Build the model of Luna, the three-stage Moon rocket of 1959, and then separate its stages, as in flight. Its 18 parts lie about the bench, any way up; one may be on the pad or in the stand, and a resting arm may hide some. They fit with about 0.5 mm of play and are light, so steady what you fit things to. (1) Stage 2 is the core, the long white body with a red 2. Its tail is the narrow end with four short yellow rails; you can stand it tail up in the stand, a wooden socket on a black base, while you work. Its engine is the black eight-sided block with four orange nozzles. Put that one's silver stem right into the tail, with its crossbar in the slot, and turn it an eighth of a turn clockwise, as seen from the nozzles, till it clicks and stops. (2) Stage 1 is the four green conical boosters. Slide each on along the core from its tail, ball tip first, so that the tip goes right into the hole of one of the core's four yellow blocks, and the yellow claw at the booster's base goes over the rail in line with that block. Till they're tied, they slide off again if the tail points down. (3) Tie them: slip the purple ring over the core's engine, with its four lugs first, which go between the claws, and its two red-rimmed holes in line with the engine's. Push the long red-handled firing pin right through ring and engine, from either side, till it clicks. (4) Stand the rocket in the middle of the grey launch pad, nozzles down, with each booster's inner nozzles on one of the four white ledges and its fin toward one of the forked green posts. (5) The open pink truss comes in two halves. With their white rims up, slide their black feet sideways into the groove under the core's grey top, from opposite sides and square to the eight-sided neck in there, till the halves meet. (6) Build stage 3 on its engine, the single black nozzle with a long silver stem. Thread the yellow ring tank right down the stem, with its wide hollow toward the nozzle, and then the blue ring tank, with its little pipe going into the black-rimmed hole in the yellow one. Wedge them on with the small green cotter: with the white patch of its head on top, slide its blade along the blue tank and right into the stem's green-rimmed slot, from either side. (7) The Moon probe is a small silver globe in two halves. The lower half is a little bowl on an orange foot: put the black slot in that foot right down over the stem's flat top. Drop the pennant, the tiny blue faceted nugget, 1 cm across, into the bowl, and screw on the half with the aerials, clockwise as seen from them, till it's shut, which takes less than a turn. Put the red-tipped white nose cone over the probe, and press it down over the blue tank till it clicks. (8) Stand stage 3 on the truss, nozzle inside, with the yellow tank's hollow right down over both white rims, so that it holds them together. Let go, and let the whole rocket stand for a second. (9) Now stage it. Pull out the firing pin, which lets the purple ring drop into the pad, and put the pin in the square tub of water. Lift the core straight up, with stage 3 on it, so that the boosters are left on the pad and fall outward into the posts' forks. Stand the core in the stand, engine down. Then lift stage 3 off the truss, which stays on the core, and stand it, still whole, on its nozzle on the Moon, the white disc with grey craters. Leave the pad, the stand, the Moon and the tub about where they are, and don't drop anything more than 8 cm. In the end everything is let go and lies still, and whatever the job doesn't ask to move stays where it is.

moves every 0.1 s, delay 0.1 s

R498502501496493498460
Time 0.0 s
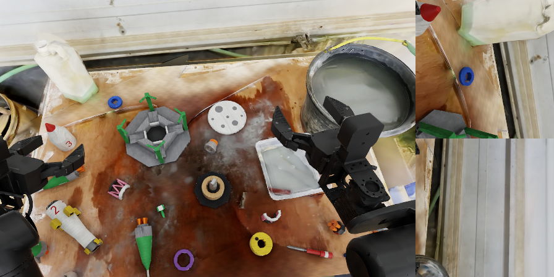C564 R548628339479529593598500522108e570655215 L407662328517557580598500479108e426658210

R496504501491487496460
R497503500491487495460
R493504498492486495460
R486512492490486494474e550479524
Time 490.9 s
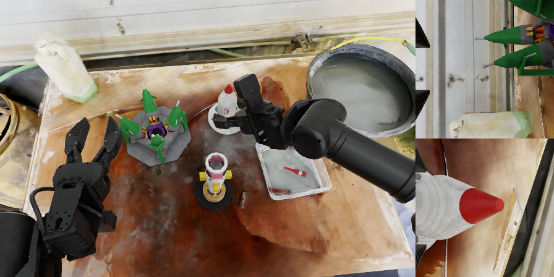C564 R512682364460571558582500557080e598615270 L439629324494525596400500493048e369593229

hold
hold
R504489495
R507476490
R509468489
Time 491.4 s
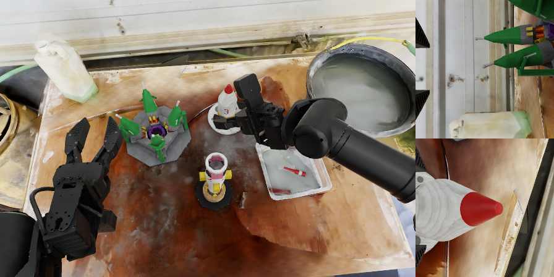C564 R513680362460571558583501556080e599614270 L439629324494525596400500493048e369593229

R509467489
R509469488
R509468489
R509468489
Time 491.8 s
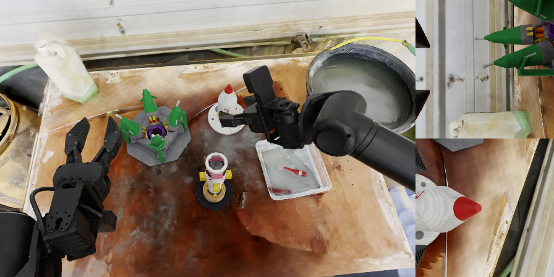C564 R516668357460571558583501556080e606609268 L439629324494525596400500493048e369593229

R509468489
R509468489
R509469489
R506480494
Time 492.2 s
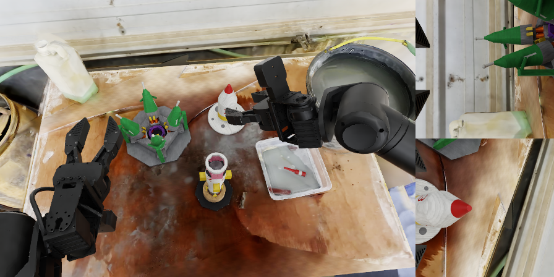C564 R520655353460571558583501556080e610604265 L439629324494525596400500493048e369593229

R503492499
hold
hold
hold
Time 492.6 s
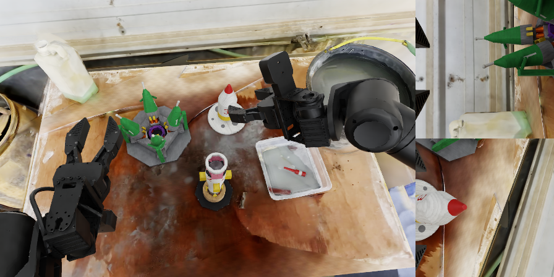C564 R521652352460571558583501556080e612602265 L439629324494525596400500493048e369593229

hold
hold
hold
hold
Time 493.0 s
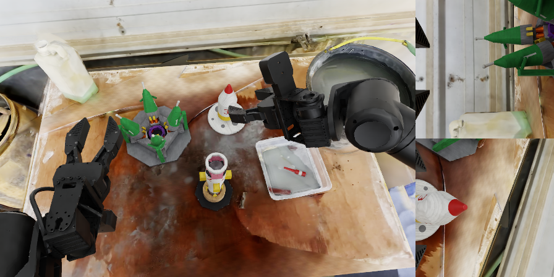C564 R521652352460571558583501556080e612602265 L439629324494525596400500493048e369593229

hold
hold
hold
hold
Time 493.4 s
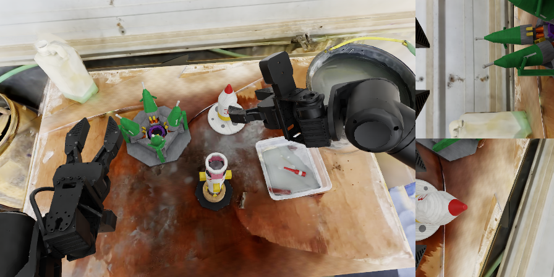C564 R521652352460571558583501556080e612602265 L439629324494525596400500493048e369593229

hold
hold
hold
hold
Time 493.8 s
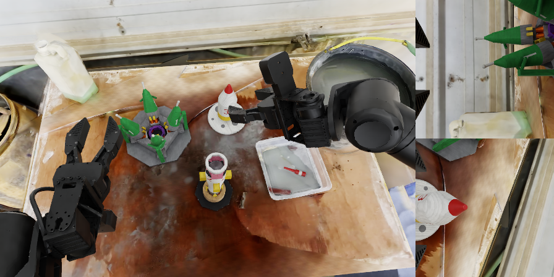C564 R521652352460571558583501556080e612602265 L439629324494525596400500493048e369593229

done
